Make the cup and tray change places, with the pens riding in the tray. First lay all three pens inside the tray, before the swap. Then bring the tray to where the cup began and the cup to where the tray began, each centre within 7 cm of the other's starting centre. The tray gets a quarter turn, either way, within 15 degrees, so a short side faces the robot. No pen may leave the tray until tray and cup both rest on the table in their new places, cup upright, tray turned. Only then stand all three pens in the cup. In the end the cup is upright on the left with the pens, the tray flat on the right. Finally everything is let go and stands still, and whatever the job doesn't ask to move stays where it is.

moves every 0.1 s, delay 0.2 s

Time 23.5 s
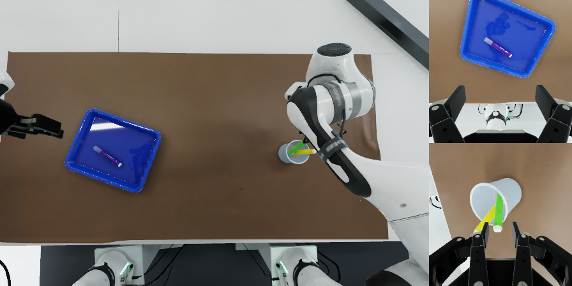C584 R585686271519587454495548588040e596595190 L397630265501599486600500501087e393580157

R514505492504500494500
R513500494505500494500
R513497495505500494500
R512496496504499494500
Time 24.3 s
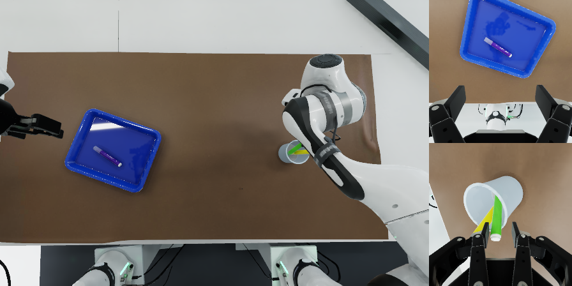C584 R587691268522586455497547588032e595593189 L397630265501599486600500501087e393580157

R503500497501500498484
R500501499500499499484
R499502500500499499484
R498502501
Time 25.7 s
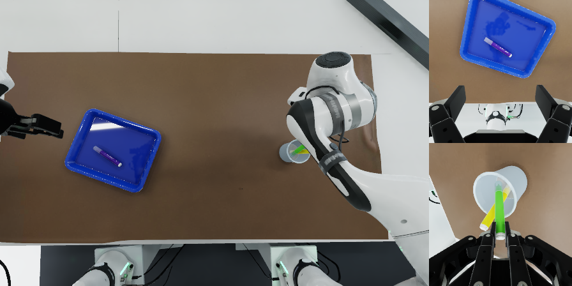C584 R591681268527587458500544590016e594590184 L397630265501599486600500501087e393580157

R485433502498498503490
R467458500500499503490
R451479498503499503490
R430500494509501502490
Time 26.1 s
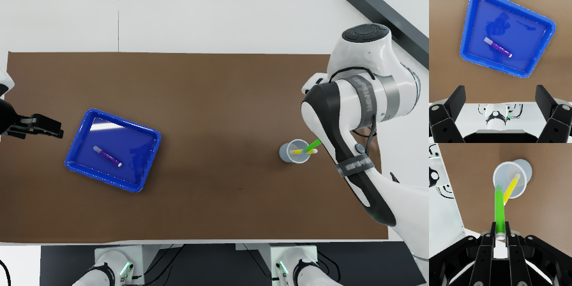C584 R590659269527587459501542591016e593588182 L397630265501599486600500501087e393580157

R415513489515504502490
R406520485521506503490
R405522480525508504490
R407521476527510507490
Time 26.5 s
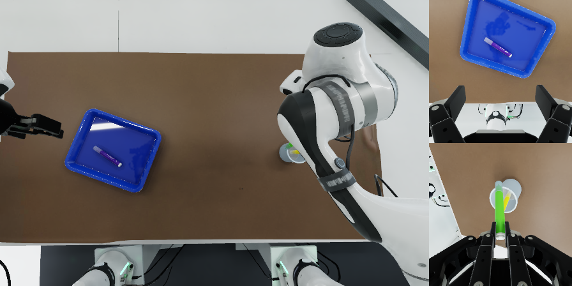C584 R571658271527591470501531595016e589587179 L397630265501599486600500501087e393580157

R410521475529511510490
R412521475529512515490
R413522476529513518490
R413522476526514523490
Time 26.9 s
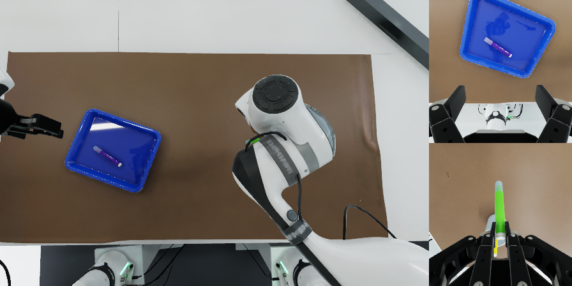C584 R540665269520598497508501600016e585582167 L397630265501599486600500501087e393580157

R413522477524514526490
R413522479520513530490
R414521481517512533490
R416520483513511534490
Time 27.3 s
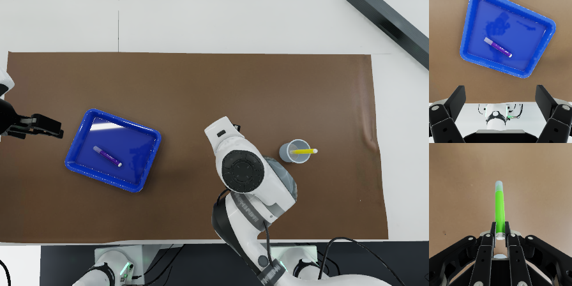C584 R511671264499597526522475594016e583579156 L397630265501599486600500501087e393580157

R419519486509510534490
R423519489505508531490
R426520493501506529490
R431520497498504526490
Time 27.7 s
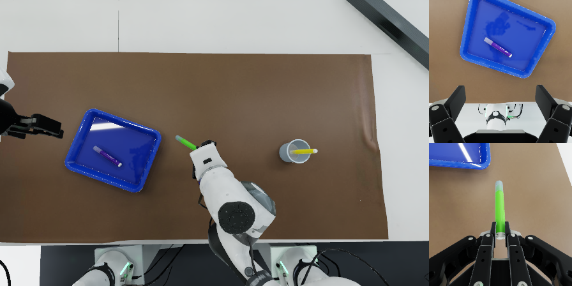C584 R486676258471586543541471587016e581579156 L397630265501599486600500501087e393580157

R435519501497503523490
R438516504497503521490
R438513506497503519490
R437512506497502517490
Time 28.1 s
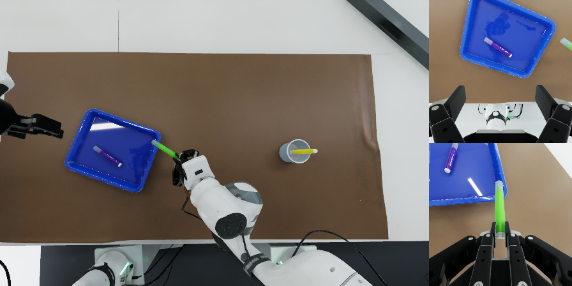C584 R468682254451575544550482585016e576583166 L397630265501599486600500501087e393580157

R436512506498502515490
R435513506498501513490
R435515505499501511490
R435516506499501508490
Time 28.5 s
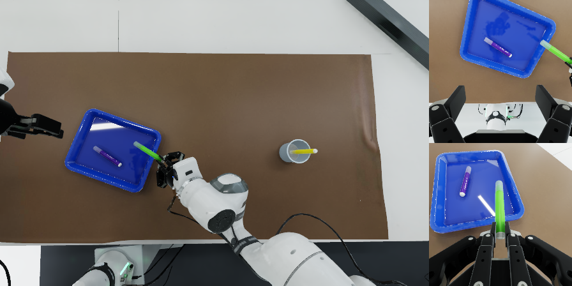C584 R452685252439567543553494585016e565589171 L397630265501599486600500501087e393580157

R435516508499502506490
R438522510499502505490
R441527513499503504490
R452533516500503502490
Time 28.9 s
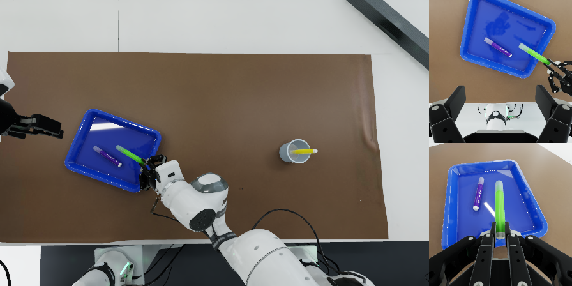C584 R436689249434563541552498585016e553597171 L397630265501599486600500501087e393580157

R461536518500503501490
R472533518500503501490
R479527518499504502490
R486517516499504502490
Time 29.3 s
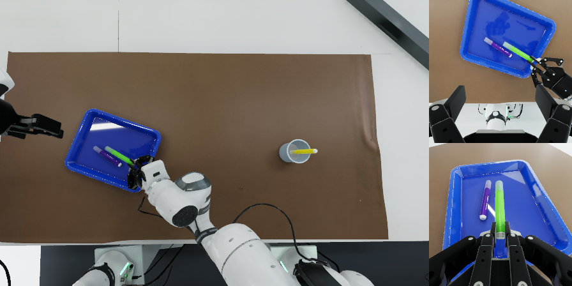C584 R424697249433563541551499586016e544605173 L397630265501599486600500501087e393580157

R489509514499503502490
R491504512499503502490
R493502511499503502490
R494503510499503502490
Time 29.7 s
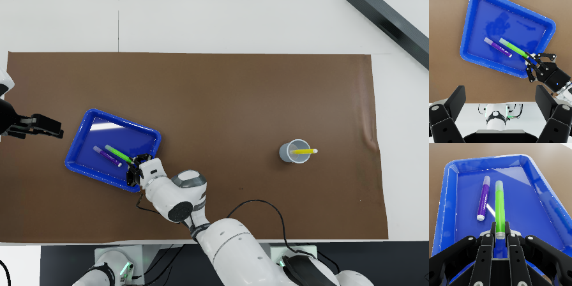C584 R421702251434563541552499586016e540610175 L397630265501599486600500501087e393580157

R495504510499503502490
R495505509499503502490
R496504507
R497503504
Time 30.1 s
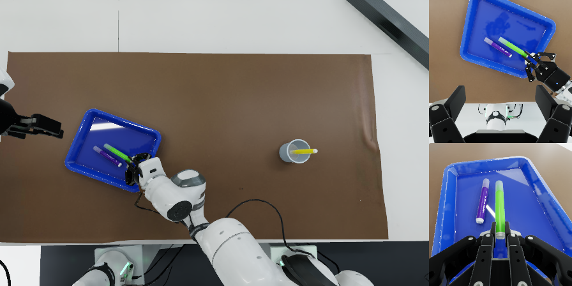C584 R420702252434562542553500585016e539611175 L397630265501599486600500501087e393580157

R498500502
hold
R501497499
R502498498
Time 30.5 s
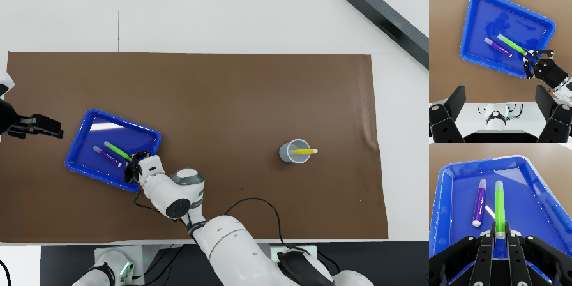C584 R419703254434562542554500584016e538613176 L397630265501599486600500501087e393580157

R502499498
R502499498
R502500497
R502500498
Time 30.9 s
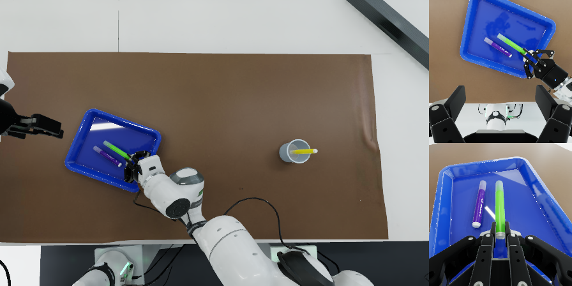C584 R419703254433561543554500584016e538613176 L397630265501599486600500501087e393580157

R502500498
R503500498
R503500498
R503500498
R502500498
R502499499
R502499499
R501498499
R501498499
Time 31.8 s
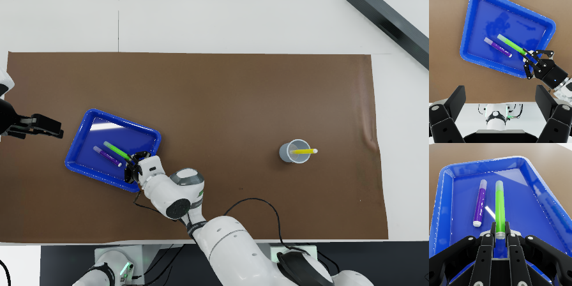C584 R419703254433561542554500584016e538613175 L397630265501599486600500501087e393580157

hold
hold
hold
hold
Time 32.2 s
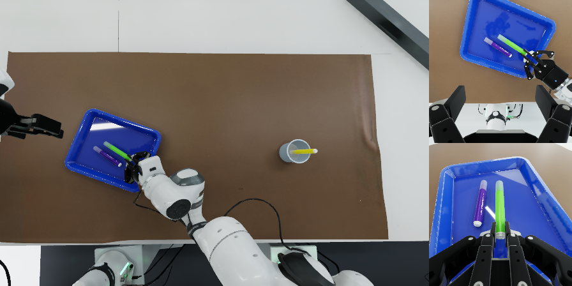C584 R419702253433561542554501584016e538613175 L397630265501599486600500501087e393580157

hold
R500508501
R500515501
R499520501
R498523501
R495522501
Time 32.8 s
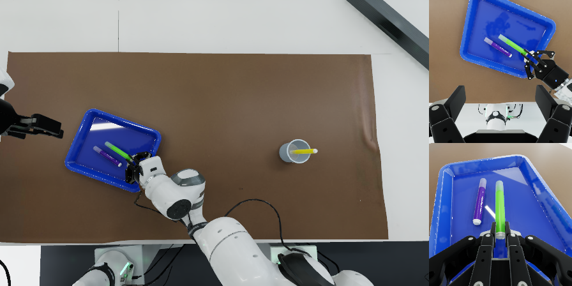C584 R420704253434562542555501584016e538613175 L397630265501599486600500501087e393580157

R495521502
R494515503
R494510503
R493506504502499501518
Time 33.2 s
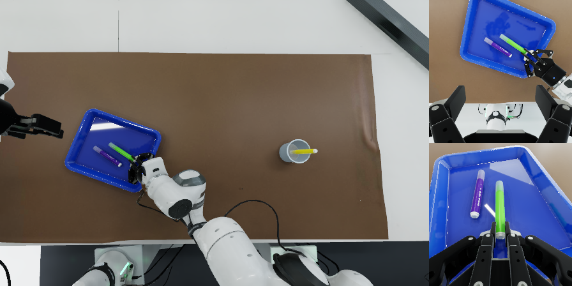C584 R421709253435563542555501583016e536615174 L397630265501599486600500501087e393580157

R493506504502499500518
R493506503502499500518
R493506503501498500510
R493505504
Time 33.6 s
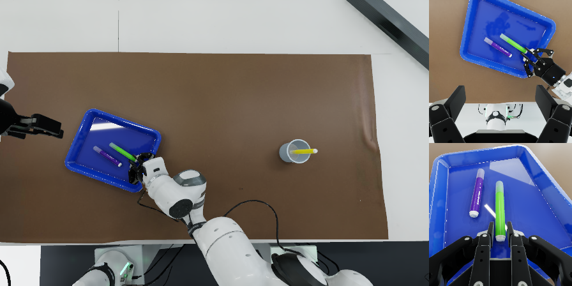C584 R421709253435562543555501583029e536615174 L397630265501599486600500501087e393580157

R494504504
R495502504
R497500503
R499499501
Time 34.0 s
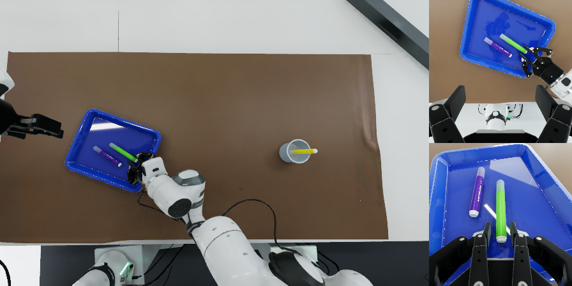C584 R420711253434562543555500584034e535617174 L397630265501599486600500501087e393580157

R500498500
R501498499
R508490494
R514481489
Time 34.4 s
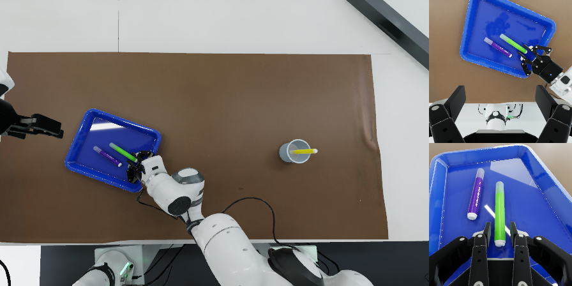C584 R419711254434562542554500584034e535618176 L397630265501599486600500501087e393580157

R532466484
R550454479499501497500
R564455480498502494500
R572461481496504491500
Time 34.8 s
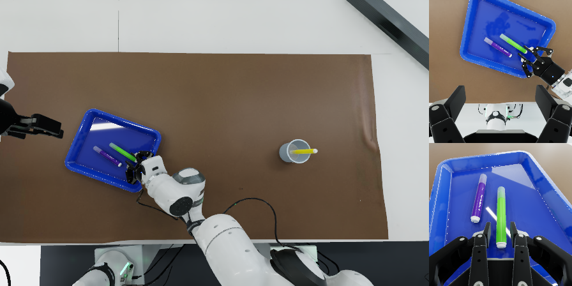C584 R420706253432560542553501585034e537615175 L397630265501599486600500501087e393580157

R573472483495504489500
R571480485494504489500
R565487487493504489500
R561491489493504488500
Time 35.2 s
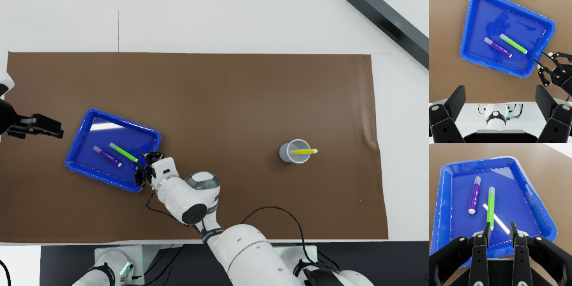C584 R435695252436564543555499584034e548601172 L397630265501599486600500501087e393580157

R557494491494504488500
R554494491494503487500
R558495492493504486500
R561495491491505484500
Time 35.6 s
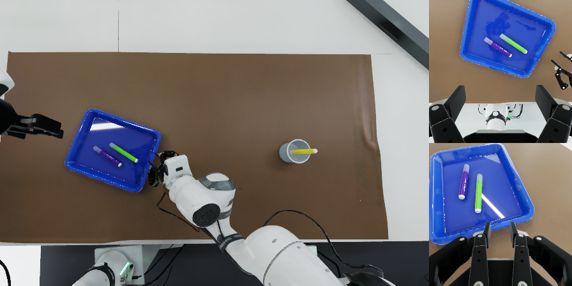C584 R449691253443571541558499581034e562592174 L397630265501599486600500501087e393580157

R567494491489506483500
R570494490488506481500
R577493490485506480500
R581492490483507478500
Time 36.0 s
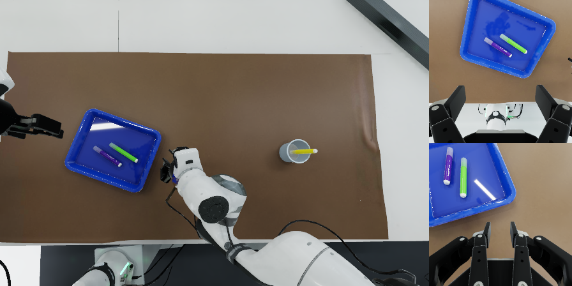C584 R463689256455581537561498579034e573587173 L397630265501599486600500501087e393580157

R589489491479508477505
R592486492476509476505
R593483494472509477505
R592482496470509479500
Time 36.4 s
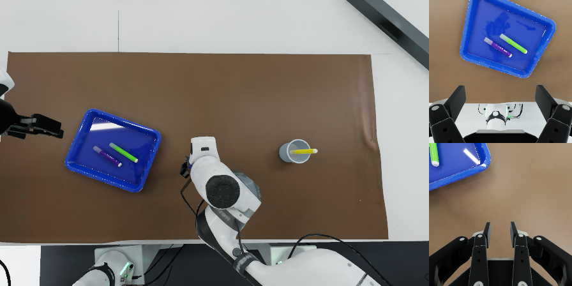C584 R486686257476594524566498575037e579582166 L397630265501599486600500501087e393580157

R591483498467509482500
R590484499466510485500
R586487501464510489500
R583489503464510492500
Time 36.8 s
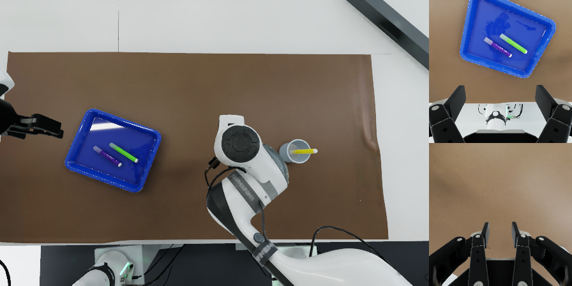C584 R515680258501600498573501568039e583582166 L397630265501599486600500501087e393580157

R582490504465509495500
R581489505467508497500
R579492505473507499505
R577494505477506500505
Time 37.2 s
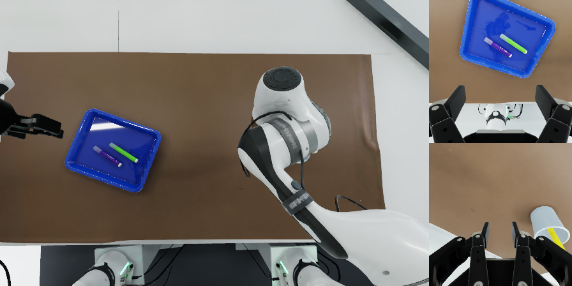C584 R545675260510593466580512558039e587587178 L397630265501599486600500501087e393580157

R572500504483504500505
R567503502487502499500
R559507501491501499500
R552510499494499498500
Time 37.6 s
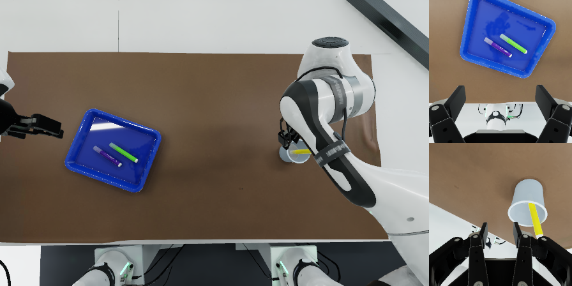C584 R570675264507584447584524549044e593593189 L397630265501599486600500501087e393580157

R542510498495499498500
R536509497496498498500
R527508496497498498500
R522507497497498498500
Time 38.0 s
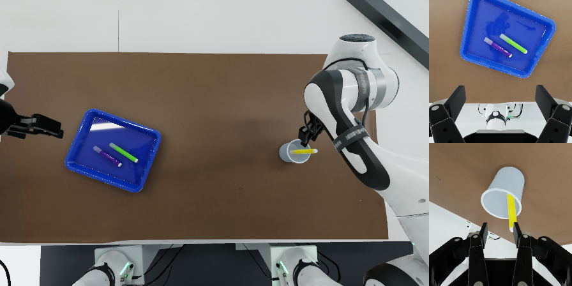C584 R586678266505582443585527546044e597596192 L397630265501599486600500501087e393580157

R514505497498498498500
R508503496498498498500
R504501496498498498500
R503500496498498498500
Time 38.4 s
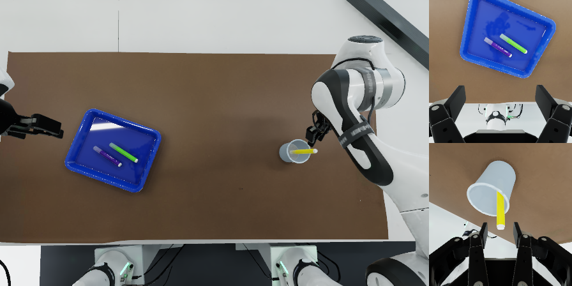C584 R592680266506581442585527546044e599597193 L397630265501599486600500501087e393580157

R503500496
R502500496
R501500496
R501499496
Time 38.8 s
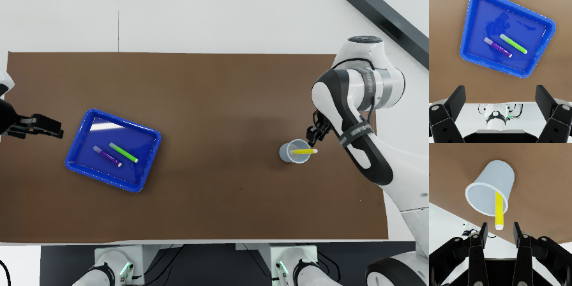C584 R593680266506581442584527546044e599597193 L397630265501599486600500501087e393580157

R500499496
R500498497
R500499498
hold
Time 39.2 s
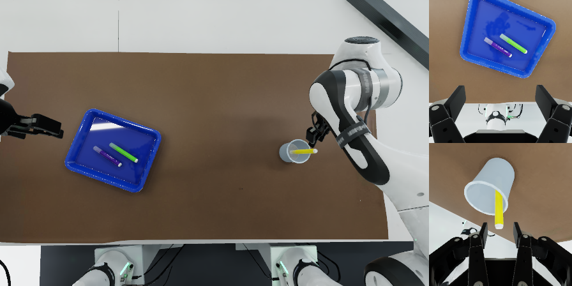C584 R593681265508580441584526547044e598597193 L397630265501599486600500501087e393580157

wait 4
R501507494
R501515488
R502523482
R503530478
R503526478
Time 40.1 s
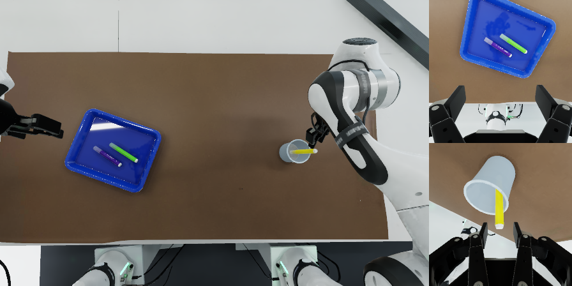C584 R593682264508580440584527547044e598597193 L397630265501599486600500501087e393580157

R503520479
R503510483
R502503488503501500500
R501500491503501500500
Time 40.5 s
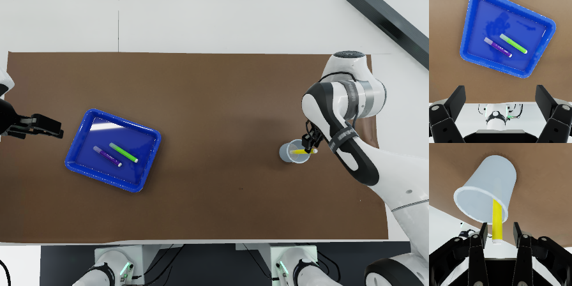C584 R594690260509579439584527547044e598596192 L397630265501599486600500501087e393580157

R501499493503501500500
R500500493503501500460
R500501494503501501460
R500501493502501501460
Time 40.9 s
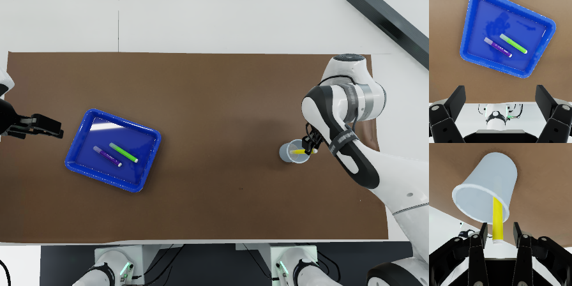C584 R594690259509579439584526547044e598595191 L397630265501599486600500501087e393580157

R500501494501501501472
R498501496500501501484
R497502498500501501484
R496502500499501501484
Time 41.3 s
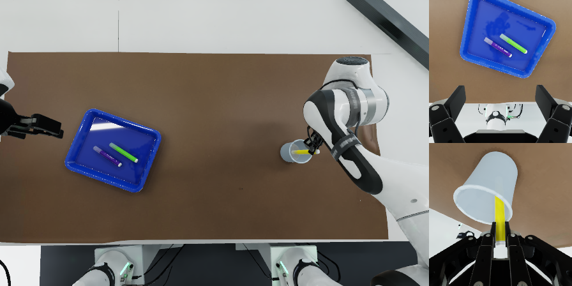C584 R595690258509580441584525547016e598593189 L397630265501599486600500501087e393580157

R496502501
R496502501
R496502501
R498501502
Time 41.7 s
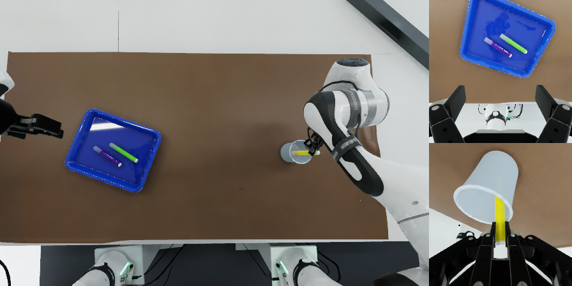C584 R595690257509580441584525547016e598593188 L397630265501599486600500501087e393580157

R499490502
R500480502
R500461502
R500444502
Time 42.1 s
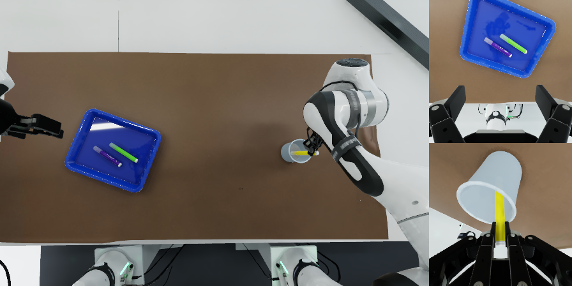C584 R594690257508580441584526547016e598592188 L397630265501599486600500501087e393580157

R497428502
R495419502
R488423502
R483431503
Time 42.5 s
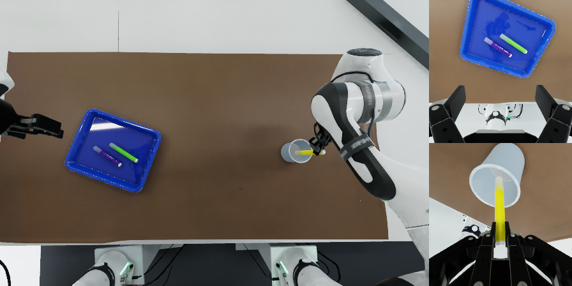C584 R594677257508580440585526546016e598591186 L397630265501599486600500501087e393580157

R468455503502498500490
R456475504504498499490
R437496503509497498490
R424508502513496498490
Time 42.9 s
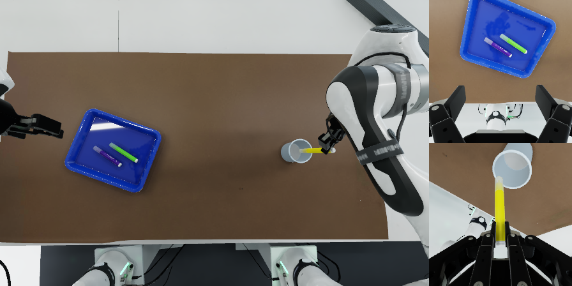C584 R588658258507581442584527548016e596590184 L397630265501599486600500501087e393580157

R416515501519495498490
R414517497522494499490
R416517494525493500490
R418516493527493502490
